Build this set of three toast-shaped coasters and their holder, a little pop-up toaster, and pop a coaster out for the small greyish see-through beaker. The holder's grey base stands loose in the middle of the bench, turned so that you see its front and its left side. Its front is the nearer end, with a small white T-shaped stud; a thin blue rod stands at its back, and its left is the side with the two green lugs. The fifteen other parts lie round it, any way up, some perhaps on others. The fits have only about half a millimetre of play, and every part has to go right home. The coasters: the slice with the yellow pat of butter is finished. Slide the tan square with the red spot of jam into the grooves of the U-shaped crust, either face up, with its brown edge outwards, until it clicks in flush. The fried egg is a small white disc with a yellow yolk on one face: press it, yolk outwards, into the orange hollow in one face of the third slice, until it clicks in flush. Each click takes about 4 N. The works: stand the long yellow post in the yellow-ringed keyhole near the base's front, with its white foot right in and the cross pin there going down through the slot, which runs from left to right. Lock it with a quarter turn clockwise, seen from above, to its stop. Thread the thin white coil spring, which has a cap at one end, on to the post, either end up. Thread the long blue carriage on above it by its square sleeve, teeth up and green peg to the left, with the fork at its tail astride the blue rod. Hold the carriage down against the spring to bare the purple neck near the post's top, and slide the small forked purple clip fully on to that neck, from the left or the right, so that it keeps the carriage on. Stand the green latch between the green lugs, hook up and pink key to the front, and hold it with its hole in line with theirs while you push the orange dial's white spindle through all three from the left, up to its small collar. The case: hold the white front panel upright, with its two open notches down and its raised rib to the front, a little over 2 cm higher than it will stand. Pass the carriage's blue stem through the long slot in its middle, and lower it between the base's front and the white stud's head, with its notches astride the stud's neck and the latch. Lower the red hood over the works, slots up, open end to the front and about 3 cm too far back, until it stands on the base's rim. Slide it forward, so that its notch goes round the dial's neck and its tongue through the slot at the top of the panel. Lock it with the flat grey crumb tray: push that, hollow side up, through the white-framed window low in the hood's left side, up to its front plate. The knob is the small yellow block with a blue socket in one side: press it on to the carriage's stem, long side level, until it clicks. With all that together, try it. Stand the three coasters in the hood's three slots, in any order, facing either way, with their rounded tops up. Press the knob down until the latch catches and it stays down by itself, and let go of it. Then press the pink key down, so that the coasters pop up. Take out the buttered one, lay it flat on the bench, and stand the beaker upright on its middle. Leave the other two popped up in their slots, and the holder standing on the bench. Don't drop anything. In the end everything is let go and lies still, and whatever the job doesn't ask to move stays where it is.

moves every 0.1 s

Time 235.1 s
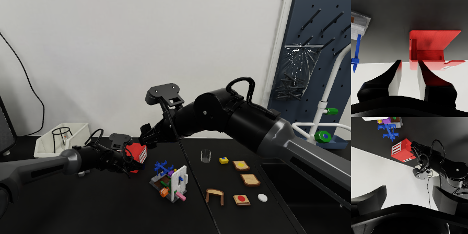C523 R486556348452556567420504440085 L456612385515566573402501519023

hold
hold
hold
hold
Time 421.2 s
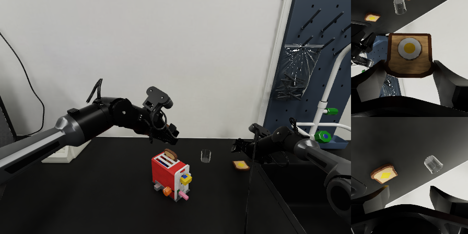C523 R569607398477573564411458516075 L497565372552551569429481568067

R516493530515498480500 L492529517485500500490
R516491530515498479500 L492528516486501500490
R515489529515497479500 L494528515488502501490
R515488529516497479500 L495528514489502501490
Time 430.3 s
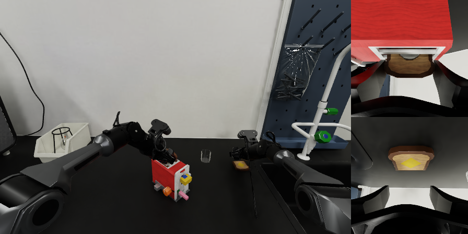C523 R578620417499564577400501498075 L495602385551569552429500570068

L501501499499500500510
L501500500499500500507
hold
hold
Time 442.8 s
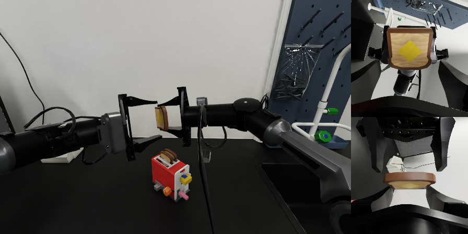C523 R490548362409522534487405529061 L492546350591502541489405528085

L510497502
L510496501
L510496501
L510496501
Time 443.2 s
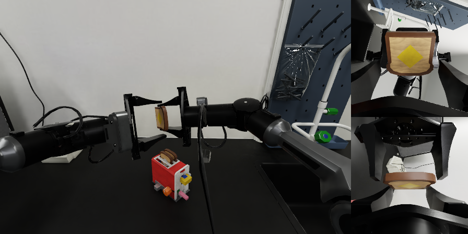C523 R490548362409522534487405529061 L495547351591502541489405528085

L507496499
L504496498
L503495496
L502494496
L502494496
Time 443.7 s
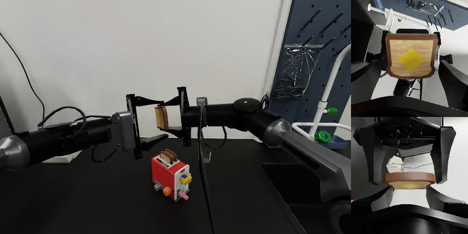C523 R490548362409522534487405529061 L496547352591502542489405528085

L502495496
L502496496
L501496496
L500496497
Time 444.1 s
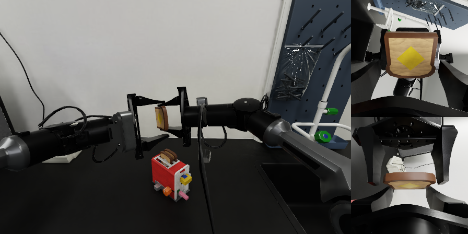C523 R490548363409522534487405529061 L496547352591502541489405528085

L500496498
L500497498
hold
hold
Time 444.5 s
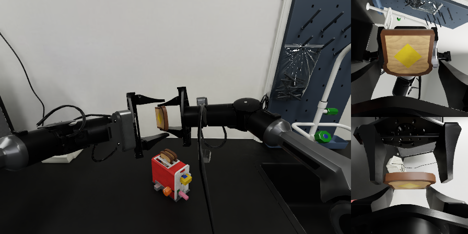C523 R490548363409522534487405529061 L496546351591501541489404527085

hold
hold
L500501500500499500460
L500501500500499500460
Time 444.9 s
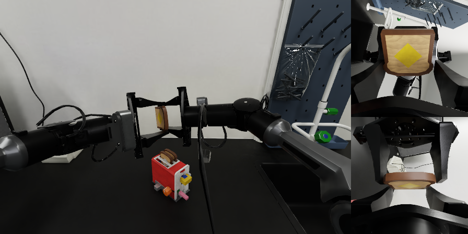C523 R490548363409522534487405528061 L496546351591502541490404527070

L500501500500500500460
L499500501500500500460
L499500501500500500460
L499500500500500500460
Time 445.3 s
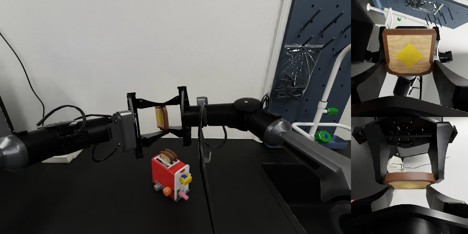C523 R490548363409522534488405528061 L497546351591502541490404527068

hold
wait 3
R500501500500500500515
R500501500500500500515
R500501500500500500513
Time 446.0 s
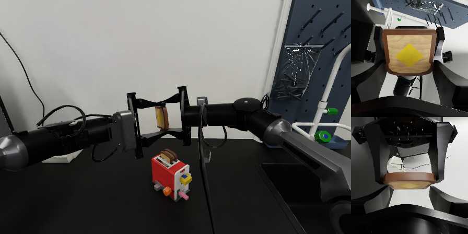C523 R490548363409522534488405528074 L497546351591502541490404527068

hold
hold
hold
hold
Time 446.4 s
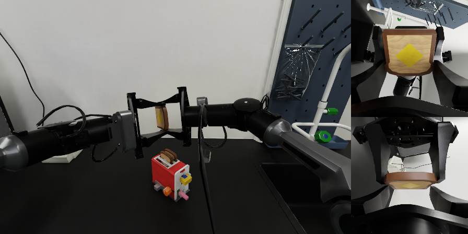C523 R490548363409522534487405528074 L497546351591502541490404527068

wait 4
R514497495
R527495490
R534492486502503497460
R534489483504504494460
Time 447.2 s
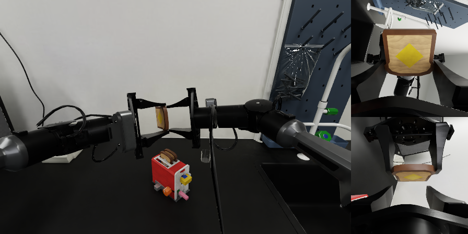C523 R497548360410523536487405529051 L497546351591502541490404527068

R526492481508507489460
R521497482510510484460
R518502486511512482472
R518504491512514482490
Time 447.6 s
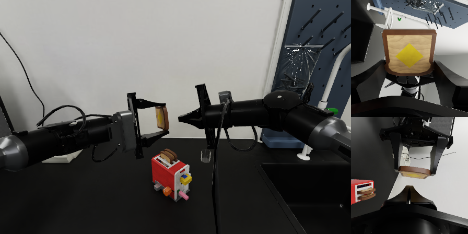C523 R504545353418533546474406520000 L497546351591502541490404527068

R517507494513514482500 L501503503496500496490
R518509497514514482500 L502506506491499493490
R518510500515513482500 L502510509487499491490
R518510502516513482500 L502517513484499489490
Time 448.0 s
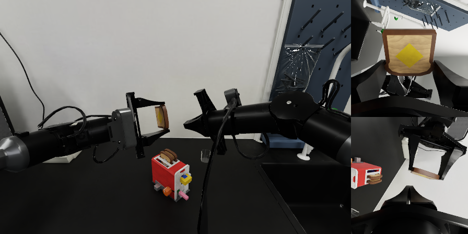C523 R508548348430540559458410511000 L496546352591499542483407533068

R518511504517512481500 L501523515482499489490
R518511507518512481500 L501525516482498489490
R517512509520510481500 L500525516482498490490
R517512511521509481500 L499524517483498490490
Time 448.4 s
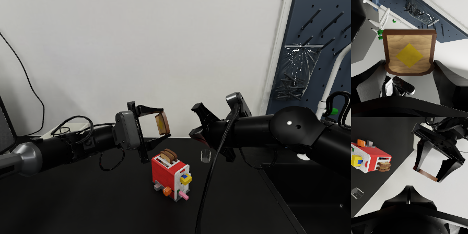C523 R511552345441544568443418503000 L496552357589497545473416546068

R515511513522507480500 L499525518483498490490
R514510514523506480500 L498527518483497490490
R512511515524504480500 L497528518483497489490
R510510515525502480500 L497528518483497489490
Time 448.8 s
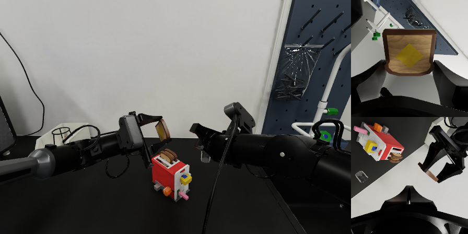C523 R515561345454543578425434492000 L495561363586496550461431561068

R508511516525499480500 L497527518484497489490
R505510517525497480500 L497526517485497490490
R502512518525494480500 L497525516485497490490
R500514519525492479500 L497524515486497489490
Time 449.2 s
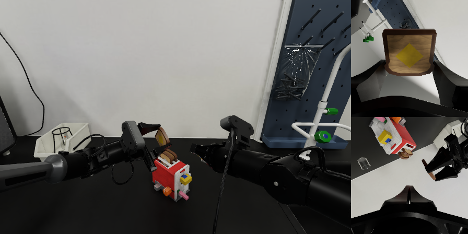C523 R518568347460538583415452480000 L494570370583497556451447569068

R497520521523489478500 L497523514486497488490
R494525522521487478500 L497522514487497488490
R489530521518483481500 L499520512488498488490
R485534520516479481500 L500518510489498488490
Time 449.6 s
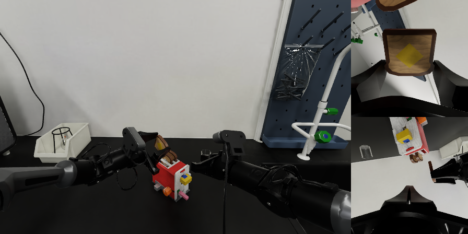C523 R519579352460534585409477466000 L492580376578498563440467573068

R484522513512483488500 L502509504494500492490
R482523510509481490500 L502505503495500491490
R482523510508481492500 L502503502495500491490
R483524510507481492500 L503502501496501491490
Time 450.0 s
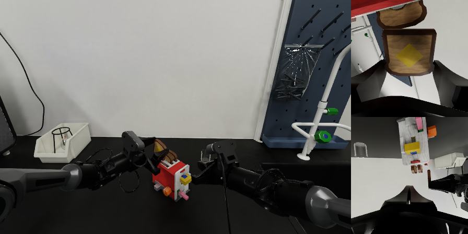C523 R518589356453535581412491453000 L490585380574498568433480572068

R482521508505482494500 L504500499496501491490
R483515506505484496500 L505498498497501492490
R484511505504485498500 L506496497498502492490
R485507503503487499500 L507495495500503494490
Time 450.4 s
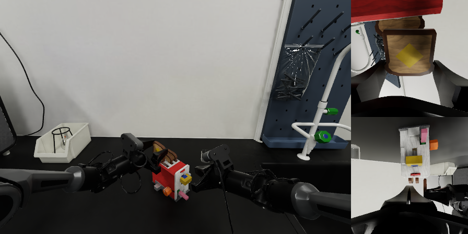C523 R516596359446536576418497443000 L488588382570498571429492570068

R486505502503488499500 L508494494501503494490
R486505501502489500500 L509492493501503495490
R487505501502490500500 L510490492502503495490
R488505501502490500500 L509489491502504495490
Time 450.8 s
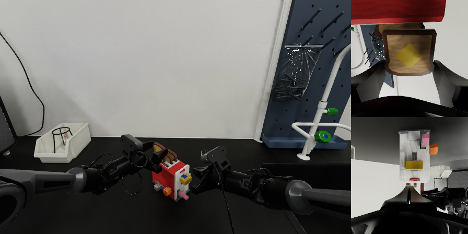C523 R515598360443537573421500438000 L488589383568498573427498568068

R488505501502490500500 L509490492502504495490
R488503500502491501500 L509490492503504496490
R489501499501492501500 L509490491504504497490
R490499498501493502500 L510489490505505499490
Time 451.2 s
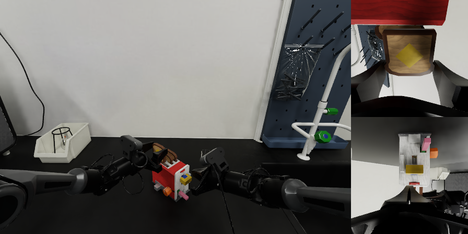C523 R514600361441538571423501436000 L488589383567498574426503567068

R491497498501494502500 L510488490505505499490
R491497497501494502500 L510487490506505499490
R491497497501494502500 L509488491505505499490
R491497497501494502500 L507490493504504500490
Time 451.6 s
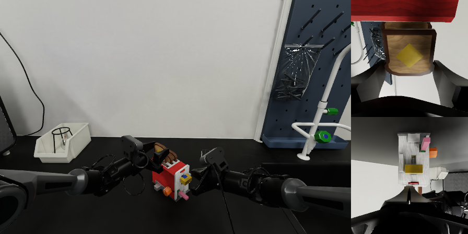C523 R514600361440538570424501435000 L489588382569495572428503569068

R492498498501495502500 L503493496503502500490
R495499499501497501500 L501495498
R498499499 L500496500
hold
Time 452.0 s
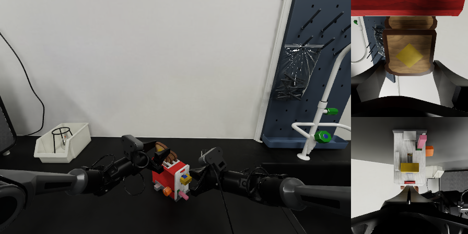C523 R512600360436536568427500432000 L491587380571494570429501571068

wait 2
L499503501499500501490
L500506501
L500506501
L500505501
L500505501
L500505501
L500505501
L500505501
L500505501
L500505501
L500504501
L500503501
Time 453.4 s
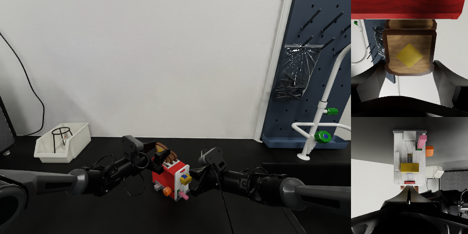C523 R512600360436536568427500432000 L491588381571494570429501571068

hold
L500503500
L500505500
L500504500
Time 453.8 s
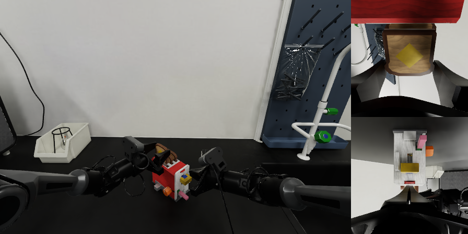C523 R512600360436536568427500432000 L491589381571495570429500571068

L500502500
hold
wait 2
L499500499
L499502499
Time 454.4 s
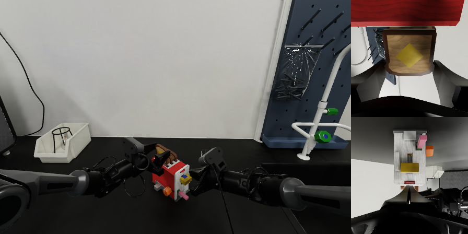C523 R512600360436536568427500432000 L491589381571495570430500571068

L499503499
L499504500
L499504501
L499504501
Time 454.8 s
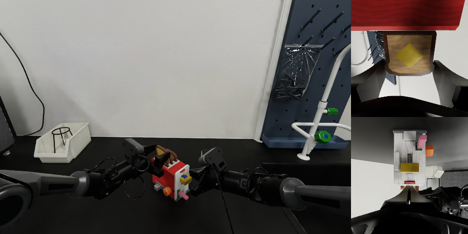C523 R512600360436536568427500432000 L491590380571495570430500571068

L499504501
L499504500
L499504500
L500504500
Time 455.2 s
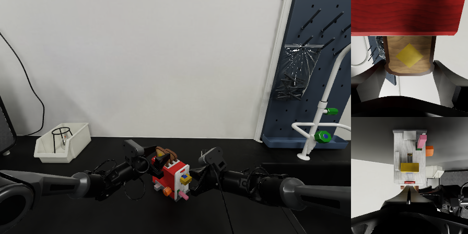C523 R512600360436536568427500432000 L491592380571495570430500571068

L500503501
hold
hold
hold
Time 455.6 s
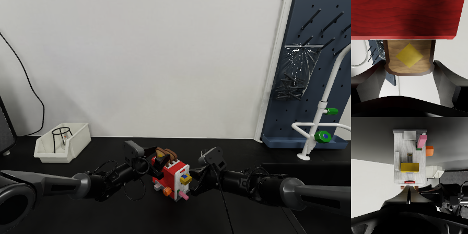C523 R512600360436536568427500432000 L491593381571495570430501571068

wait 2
L500502500
L500505500499500500490
L500507499
L500509499
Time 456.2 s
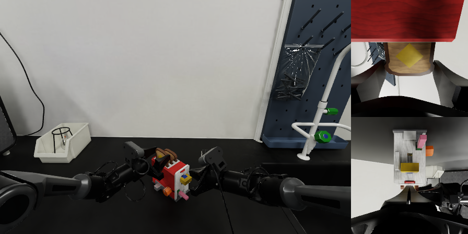C523 R512600360436536568427500432000 L491594381571495570430501571068

L500510499
L501510500
L500510500499500501490
L500509499
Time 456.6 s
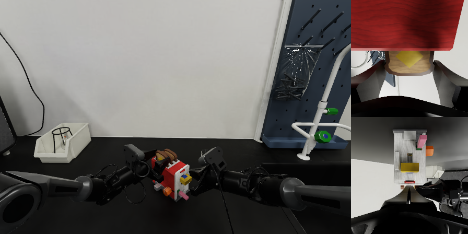C523 R512600360436536568427500432000 L490597381571495571429501571068

L500507499
L500506499
L501507499
L500507499
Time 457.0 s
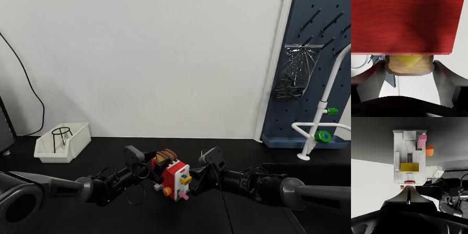C523 R512600360436536568427500432000 L490598381571495570429501571068

L500506499
L500504499
L500503499
L500502499
L500502499
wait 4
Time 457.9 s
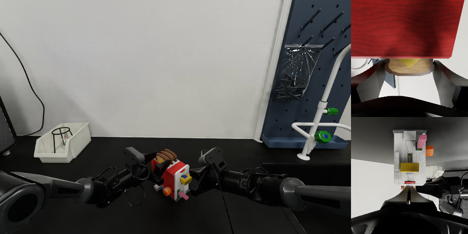C523 R512600360436536568427500432000 L490599380571496571429501571068

L500500500500500500514
L501500500500500500514
L500500500500500500511
hold
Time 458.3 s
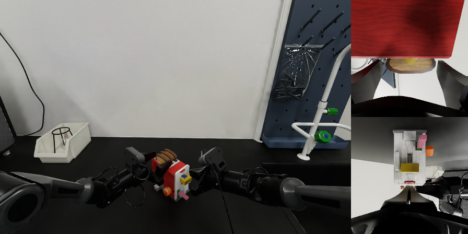C523 R512600360436536568427500432000 L490599380571496570429501571080

hold
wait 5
R494504505 L492501494
R489507510 L484501488
R486510513 L479500482
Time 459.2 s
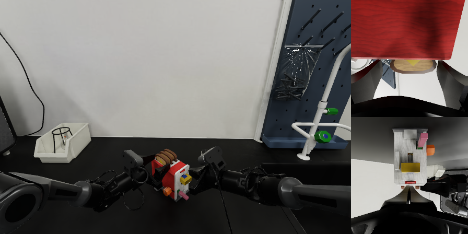C523 R511600361436535569427499432000 L489601377571497570430502571080

R485513514500499499500 L477496481
R489515511 L482494485
R493515507 L488494489
R496514505 L493495494
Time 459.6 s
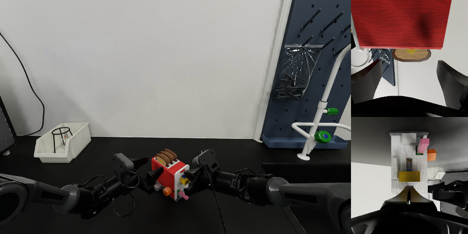C523 R508605364436536568427499432000 L484600373571496571430502571080

R496511503 L496497497
R496510502 L497497499
R495510500 L498497500
R495513499 L498498500
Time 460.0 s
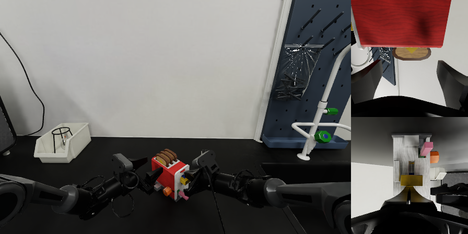C523 R508606365437535569426500433000 L483600372571496570430502571080

R496515499 L498498500
R496518498 L498498500
R496520497
R497522497
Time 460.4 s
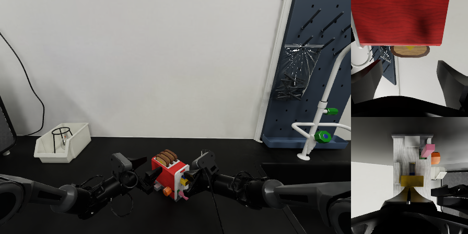C523 R508607366436534569426500432000 L483599372571496570430501571080

R497523497498498499500
R497523496498498499500
R497523496498498498500
R498522496498498498500
